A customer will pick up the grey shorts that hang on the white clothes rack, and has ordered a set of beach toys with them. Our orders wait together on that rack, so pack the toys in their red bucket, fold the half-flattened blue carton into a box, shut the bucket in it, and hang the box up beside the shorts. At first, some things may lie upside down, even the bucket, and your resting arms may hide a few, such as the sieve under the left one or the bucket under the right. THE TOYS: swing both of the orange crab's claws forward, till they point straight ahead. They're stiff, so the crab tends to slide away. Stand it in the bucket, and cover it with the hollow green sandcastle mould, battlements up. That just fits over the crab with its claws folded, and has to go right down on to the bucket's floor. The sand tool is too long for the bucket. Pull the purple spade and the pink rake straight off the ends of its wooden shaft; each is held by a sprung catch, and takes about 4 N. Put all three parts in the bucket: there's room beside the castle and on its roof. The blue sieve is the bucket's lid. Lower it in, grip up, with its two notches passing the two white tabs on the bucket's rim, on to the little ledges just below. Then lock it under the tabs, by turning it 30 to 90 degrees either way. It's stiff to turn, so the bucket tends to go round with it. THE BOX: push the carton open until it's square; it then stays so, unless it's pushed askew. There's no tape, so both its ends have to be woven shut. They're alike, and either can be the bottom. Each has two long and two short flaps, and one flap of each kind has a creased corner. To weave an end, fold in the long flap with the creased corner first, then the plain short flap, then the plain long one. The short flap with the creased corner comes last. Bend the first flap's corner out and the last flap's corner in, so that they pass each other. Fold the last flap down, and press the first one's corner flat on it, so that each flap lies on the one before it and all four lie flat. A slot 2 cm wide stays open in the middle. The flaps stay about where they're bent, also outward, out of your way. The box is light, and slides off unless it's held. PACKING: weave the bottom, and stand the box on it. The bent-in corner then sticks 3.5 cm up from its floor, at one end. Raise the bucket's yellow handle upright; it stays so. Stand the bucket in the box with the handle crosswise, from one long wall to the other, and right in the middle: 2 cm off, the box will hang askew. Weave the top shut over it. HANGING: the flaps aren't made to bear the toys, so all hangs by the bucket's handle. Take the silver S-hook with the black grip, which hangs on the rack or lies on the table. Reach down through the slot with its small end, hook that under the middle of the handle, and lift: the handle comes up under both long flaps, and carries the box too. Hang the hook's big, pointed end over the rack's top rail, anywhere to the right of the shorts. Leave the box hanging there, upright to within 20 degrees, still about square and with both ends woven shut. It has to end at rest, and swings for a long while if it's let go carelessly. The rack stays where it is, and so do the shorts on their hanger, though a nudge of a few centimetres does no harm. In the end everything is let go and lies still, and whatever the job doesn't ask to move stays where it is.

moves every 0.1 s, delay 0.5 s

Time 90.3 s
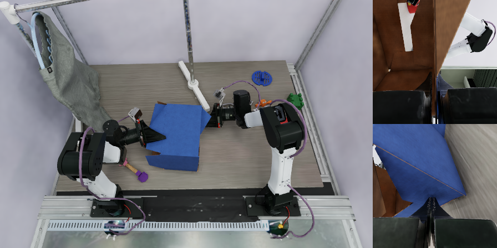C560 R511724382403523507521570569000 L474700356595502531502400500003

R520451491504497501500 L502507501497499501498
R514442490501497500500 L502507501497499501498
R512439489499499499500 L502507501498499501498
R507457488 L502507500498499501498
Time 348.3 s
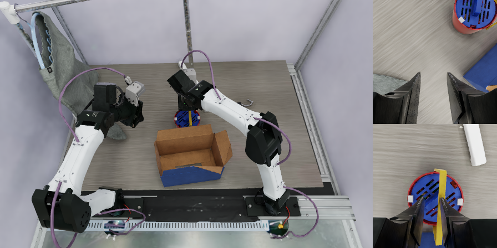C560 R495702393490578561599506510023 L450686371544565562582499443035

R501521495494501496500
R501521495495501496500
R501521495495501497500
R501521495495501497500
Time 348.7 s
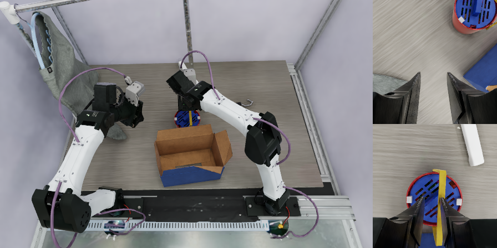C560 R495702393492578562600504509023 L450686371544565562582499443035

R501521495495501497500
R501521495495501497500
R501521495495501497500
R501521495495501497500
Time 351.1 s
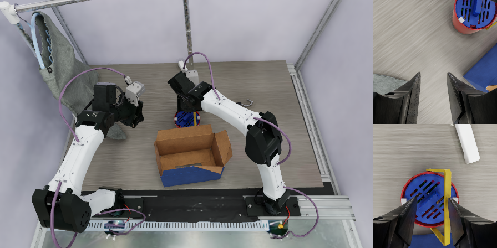C560 R498703393495579562600503504044 L450686371544565562582499443035

R493509493496498501491
R493507494496498502500
R493506495497498502500
R493505495497498502500
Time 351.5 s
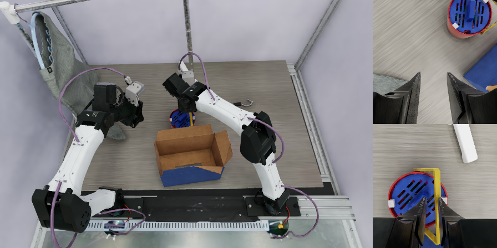C560 R497704392501579562600496504013 L450686371544565562582499443035

R493505495497498502500
R493505495497498502500
R493505495497498502500
R493505495497498502500
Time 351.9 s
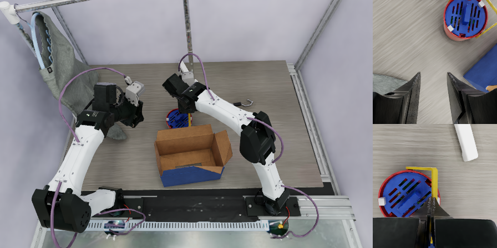C560 R497705392501580561600495504000 L450686371544565562582499443035

R493505495497498502500
R494505495497498502500
R495504496
R496501498
R498500499
hold
R499498500
R499497500
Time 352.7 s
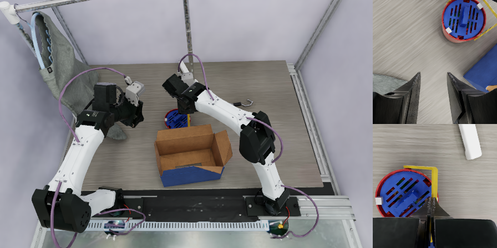C560 R496707391499581559600497506000 L450686371544565562582499443035

R499497500
R499497501
R500497501
R500497501
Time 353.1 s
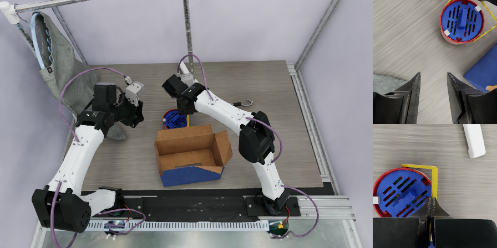C560 R495708390499582557600497506000 L450686371544565562582499443035

R501497502
R500497502
R501497501
R500497501
R500497502
R500497501
R500497502
R501497501
R500497501
R500497501
R501497502
R500493499499499500500
R499489497497498499500
R498488500498500507514
R498487504501502516508
R503489506502503520512
R504483507504504523500
R504470515507505526510
R504466518509505527507
R504467517508504526512
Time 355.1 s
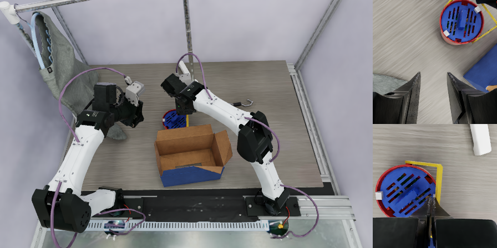C560 R493709388495585553600501509011 L450686371544565562582499443035

R504471516508504525508
R504473516507503525512
R505474515507503525507
R504472514507503525511
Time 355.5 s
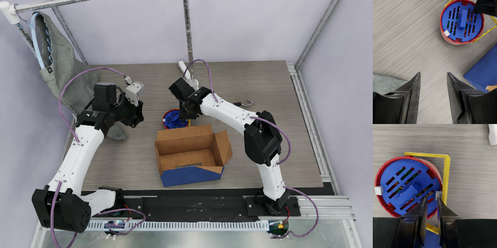C560 R494712386483585549599516506016 L450686371544565562582499443035

R503470514508503525507
R502470514509502518505
R502471514510501510500
R499475516511502507500
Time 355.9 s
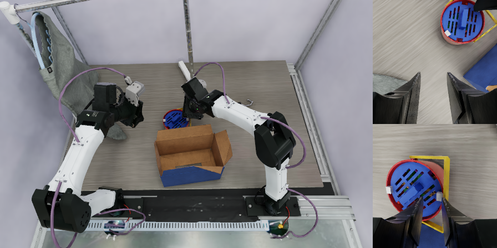C560 R495712387466580549593537503031 L450686371544565562582499443035

R498482515511504505500
R496486515510504505500
R496490514509504504500
R496493514508504503500
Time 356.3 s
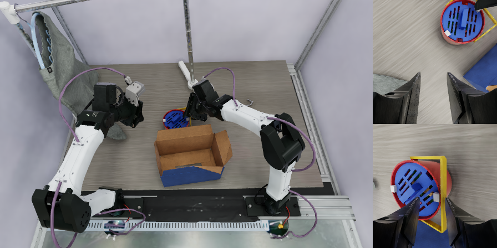C560 R496712387457576549587549501038 L450686371544565562582499443035

R496497512507503502500
R498500510506503501500
R500503510506504500500
R500503510506504500500
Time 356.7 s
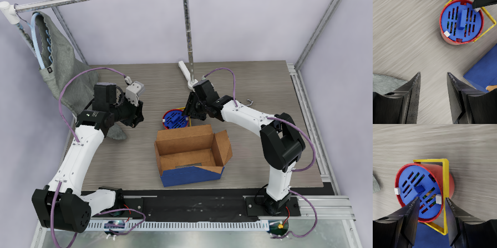C560 R495711389454572552585553502038 L450686371544565562582499443035

R500503510506504500500
R501503508505503499500
R504503505503502498500
R507503505503502497500
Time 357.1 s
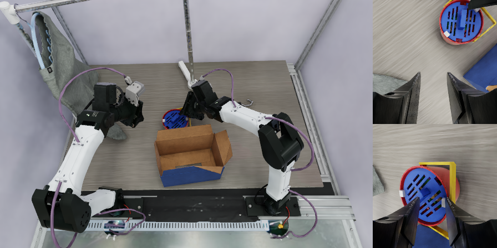C560 R493712389453570553584554503038 L450686371544565562582499443035

R508503505502502497500
R508504505502502497500
R507503505502502497500
R508503505502502497500
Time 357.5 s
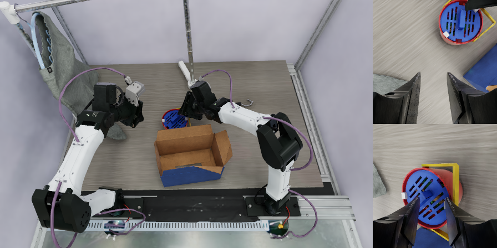C560 R491712390451568554583556504038 L450686371544565562582499443035

R508503505502502497500
R507503505502502497500
R507503505502502497500
R507503505502502497500
R508503505502502497500
R508503505502502497500
R507503505502502497500
R507503505502502497500
R507503505502502497500
R507503505502502497500
R508503505502502497500
R507503505502502497500
R507503504502502497500
R507503504502502497500
R507503504502502497500
R507503504502502497500
R507503504502502497500
R507503504502502498500
R506503502
R504503501
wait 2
R507492498499498499505
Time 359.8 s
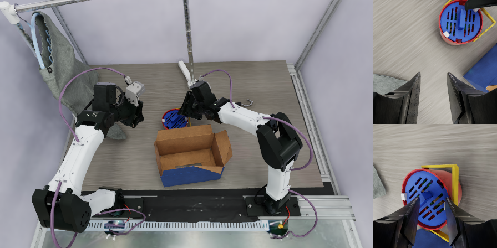C560 R491712391452568556584555505038 L450686371544565562582499443035

R514484498499496499505
R520476499499496499508
R525470500499496499505
R520463506498497510500
R508455510499496521500
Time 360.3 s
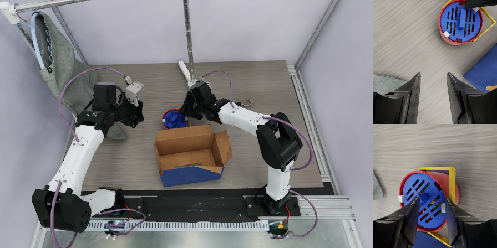C560 R492712391454568557584554504038 L450686371544565562582499443035

R500454517499495531500
R498458520499495536500
R497467523501494538506
R497474525503493539506
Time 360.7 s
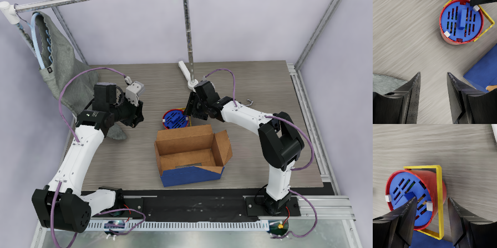C560 R500714392459574553588548502045 L450686371544565562582499443035

R492485520504492539505
R490494514504492536500
R488493506504492532500
R486484501506492527500
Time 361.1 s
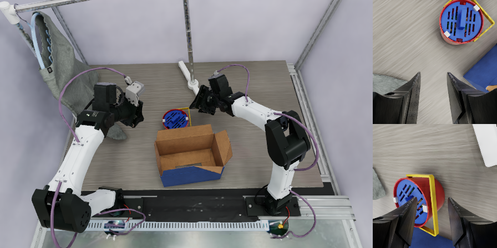C560 R505711397447567552578562499046 L450686371544565562582499443035

R486475499508492523500
R488473497509493520500
R491476497507493517500
R493481496505494515500
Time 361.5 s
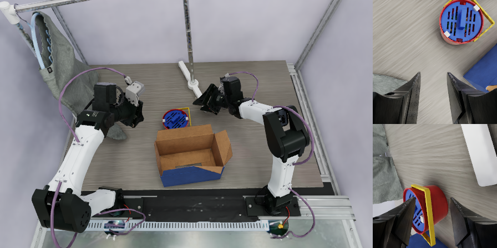C560 R508716403432552551558581496051 L450686371544565562582499443035

R495484496504494513500
R495485495504495513500
R495485495504494512500
R496483496504495511500
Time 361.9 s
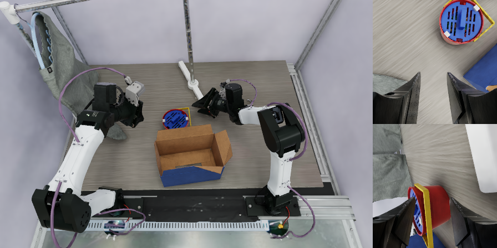C560 R506718402424540551545589498051 L450686371544565562582499443035

R496481498504495509500
R497479499504495508500
R497479499504495507500
R497481499504495506500
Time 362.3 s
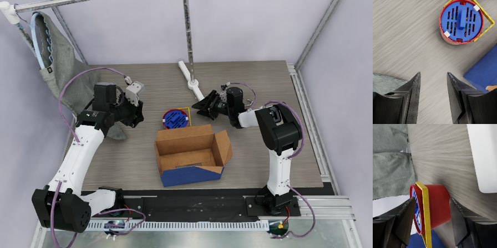C560 R505720401421534550539592499051 L450686371544565562582499443035

R497482498503495506500
R497483498503495506500
R497483498503495505500
R497483498503495505500
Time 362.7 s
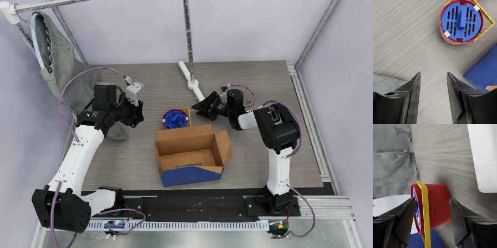C560 R505720401420531551536593499051 L450686371544565562582499443035

R497483498503495505500
R497483498503495505500
R497483498503495505500
R497484498503495505500
R497483498503495505500
R497484499503496505500
R498485499502496505500
R498485499502496505500
R498485499502496504500
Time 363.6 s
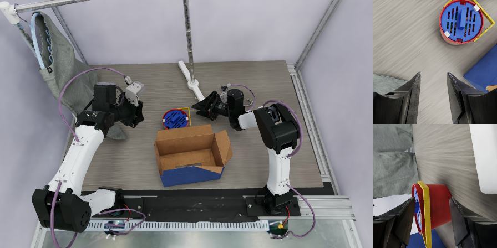C560 R505720401419530551535594500051 L450686371544565562582499443035

R498486499502497504500
R498486500503497504500
R498486500503497504500
R498486500503497504500
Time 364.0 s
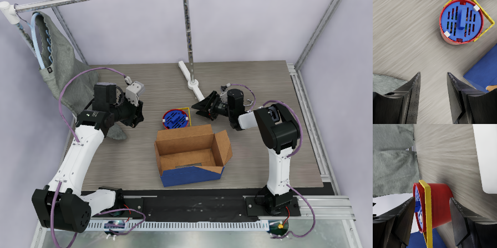C560 R505719401418530550534594501051 L450686371544565562582499443035

R498487499502497504500
R498487499502497504500
R498488500502497503500
R498489500502497503500
R498489500502497503500
R498489500502498503500
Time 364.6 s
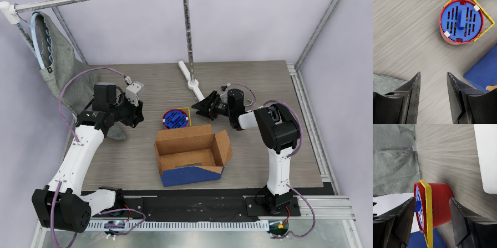C560 R505719401418529550534594501051 L450686371544565562582499443035

R498489501502498502500
R499490501502498502500
R494494501501500503500
R489497501501501504500
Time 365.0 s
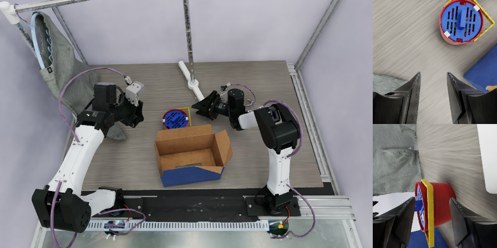C560 R505718401417528549533594501051 L450686371544565562582499443035

R483497502502502504500
R480497502502502503500
R475495500502501502500
R476492501502501502500
R481490504502501502500
R484489506502501503500
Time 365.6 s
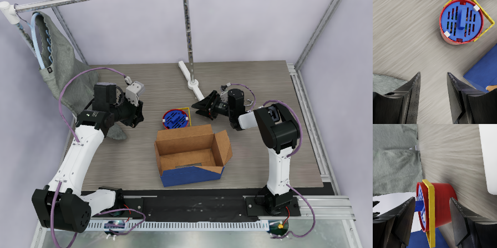C560 R504718401417527550532595501051 L450686371544565562582499443035

R485488507503501503500
R484488506503501503500
R483488505503501502500
R486487503504499502500
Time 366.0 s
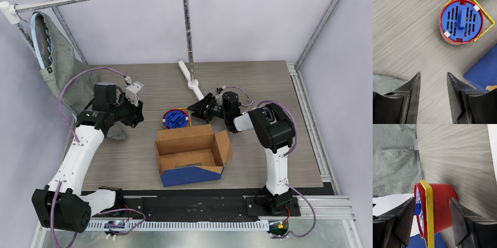C560 R499721399418528549532595499051 L450686371544565562582499443035

R490487502505497501500
R493487502504498501500
R493488503504498501500
R493488503504498502500
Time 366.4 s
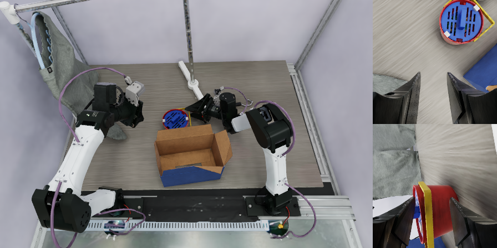C560 R497722399418528550532595498051 L450686371544565562582499443035

R493488503504498502500
R493487503504498502500
R493487503504498502500
R493488503504498502500
R493487503504498502500
R493488503504498502500
R493488503504498502500
R493488503504498502500
R493487503504498502500
R493487503504498502500
R493488503504498501500
R494489502504498501500
R494490502504498501500
R494490501503498501500
R494490502503498501500
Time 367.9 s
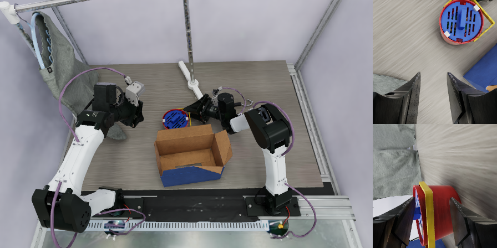C560 R495721399418528550532595499051 L450686371544565562582499443035

R494490502503498501500
R494490502503498501500
R495491502503499501500
R495492501503498501500
R495493501503499501500
R495493500
R495493500
R495493500502498501460
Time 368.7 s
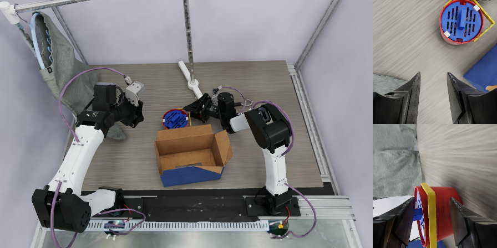C560 R495720400418527550532595500051 L450686371544565562582499443035

R496493500502498501460
R496493500502498501460
R496494500502499501487
R496494500502499501490
R496493500502499501490
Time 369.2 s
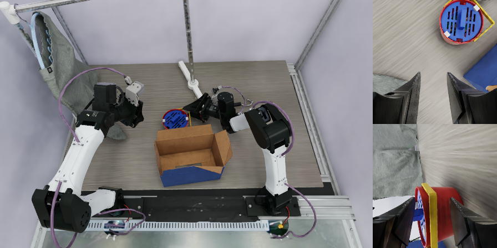C560 R495720400418527550532595500047 L450686371544565562582499443035

R496494500502499501490
R496494500
R496493500
R496494500
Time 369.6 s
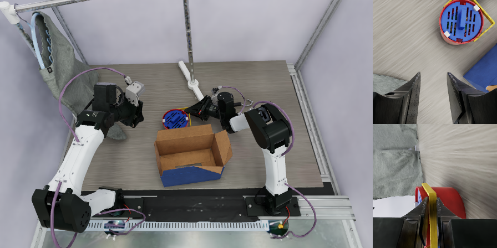C560 R495720400418527550532595501011 L450686371544565562582499443035

R496493500
R496494500
R496493500
R496494500
R496493500
R496494500
R496493500
R496493500
R496494500
R496494500
R496493500
R496494500
R496493500
R496493500
R496494500
R496494500
R496494500
R496494500
R496493500
R496494500
R497494501
R496494501
R501489500503496495490
R505484500505493488490
R508481502505495482490
R513480503505499478490
R513479501504501478490
R513478501504502478490
R513477501504503479490
R511478499503502479490
R510479498503502479490
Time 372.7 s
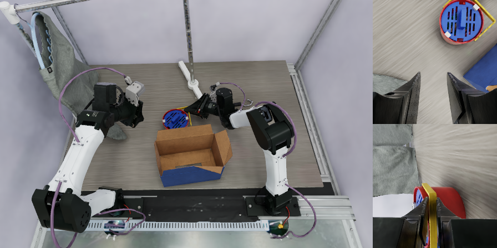C560 R495718400419536547543590505010 L450686371544565562582499443035

R510480498503502479490
R508482497502502479490
R506484496502502479490
R505485496502502479490
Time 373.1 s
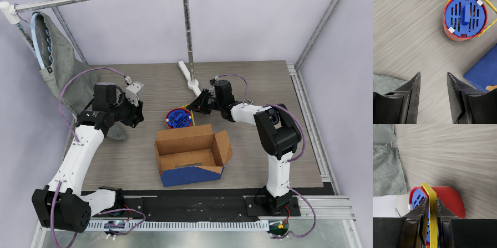C560 R497716401427548549558581507010 L450686371544565562582499443035

R504486496501502479490
R503487496501502479490
R502488497501503479490
R501492498501503480490
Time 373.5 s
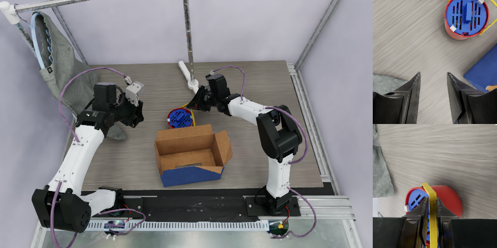C560 R498713401437560549573568509010 L450686371544565562582499443035

R500495497500503480490
R501496497501503479490
R503497497501503478490
R504499497501503478490
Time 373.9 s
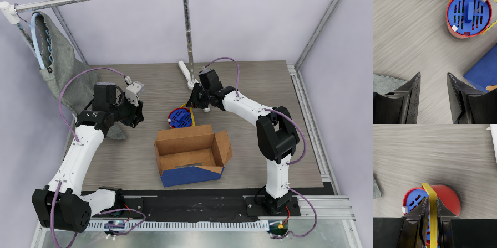C560 R496709401452571552586549512010 L450686371544565562582499443035

R505499497501503477490
R505499497501504477490
R506498496501504477490
R506498496500504480490
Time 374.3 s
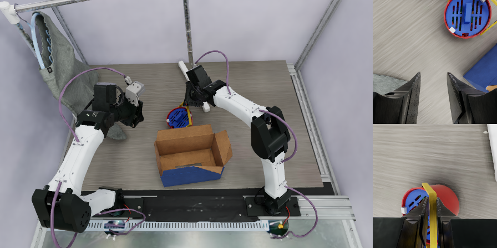C560 R493708401463577553593536512010 L450686371544565562582499443035

R508498496500505483490
R509499496500505486490
R511499496500505488490
R511498496500504491490
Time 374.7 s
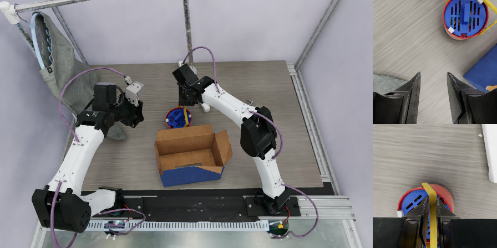C560 R490707401479581555598516513010 L450686371544565562582499443035

R511498496499504493490
R512499497499504495490
R511498497499504495490
R511499497500504496490
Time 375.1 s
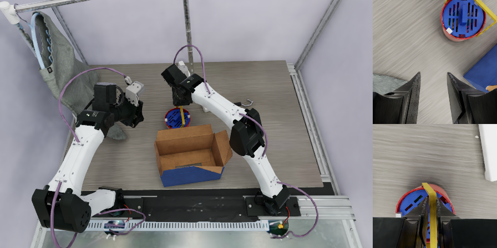C560 R488707401488582555599506513010 L450686371544565562582499443035

R511498497500504496490
R511498498500503496490
R510499498500503496490
R510498498500504496490
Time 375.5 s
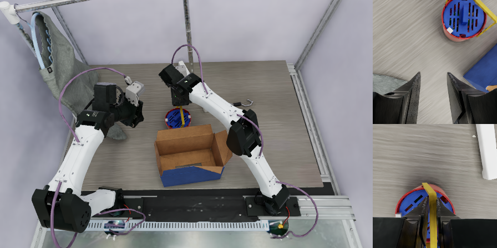C560 R488707400491583555599503513010 L450686371544565562582499443035

R510498498500504496490
R510498498500503496490
R510498498500503496490
R510498498500503496490
R510498498500503496490
R510498498500503496490
R510498498500503496490
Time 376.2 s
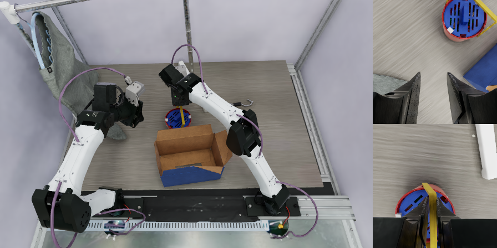C560 R488707400491583555599502513010 L450686371544565562582499443035

R510498498500503496490
R510498498500503497490
R508499498500503498490
R505499498
R505499499
R505499499
R505499499
R505499499
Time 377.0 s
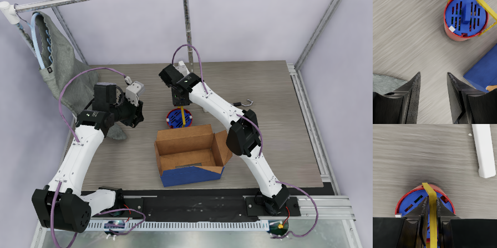C560 R489707400493583555599500511010 L450686371544565562582499443035

R505499499
R501499500500500500514
R497499501500499501514
R499499501500500500514
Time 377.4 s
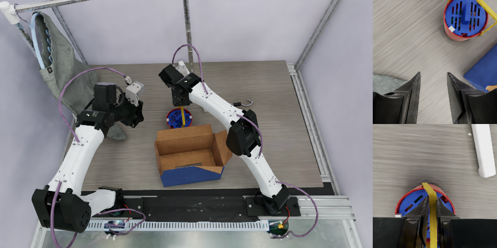C560 R489707400494583555599500511010 L450686371544565562582499443035

R501500501
R498501498501501500500
R496504494502501501500
R494504490
R492502486503500502500
R490491488505499504500
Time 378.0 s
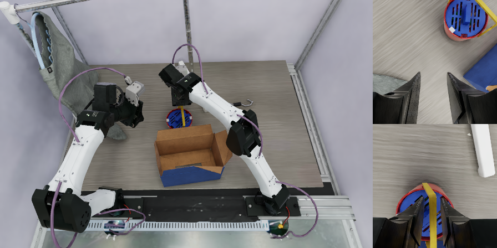C560 R489706400494583555599501510024 L450686371544565562582499443035

R490482490506499506500
R490479492507500506500
R491482492506500506500
R493486493505500505500
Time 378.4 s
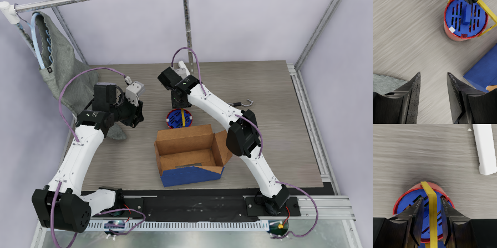C560 R489711398496584554599498510024 L450686371544565562582499443035

R493488492504500505500
R492489492503499505500
R492489491503499505500
R494490492502498504500
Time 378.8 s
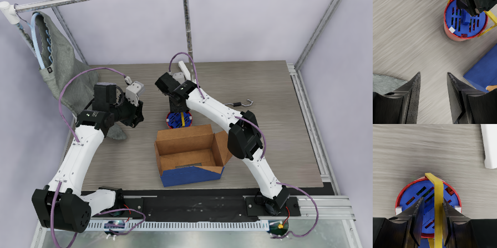C560 R487710394495583556599498512024 L450686371544565562582499443035

R496491493500497503500
R497490495500498503500
R498490496500498503500
R498490496500498503500
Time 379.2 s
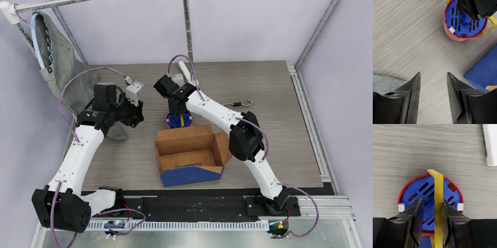C560 R486710392495582557599498512024 L450686371544565562582499443035

R498490496500498503500
R498491496500498503500
R498490496500498503500
R498491496500498503500
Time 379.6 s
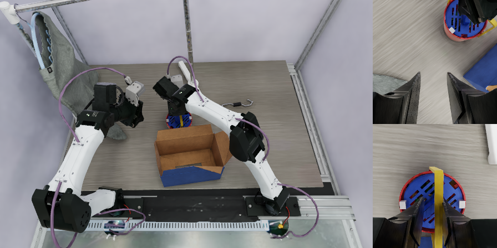C560 R486710391494582557599498512024 L450686371544565562582499443035

R498492496500498503500
R498493496500498503500
R498493496500498503500
R498494496500498503500
R497495496500498502500
R497495497
R497495497500498503500
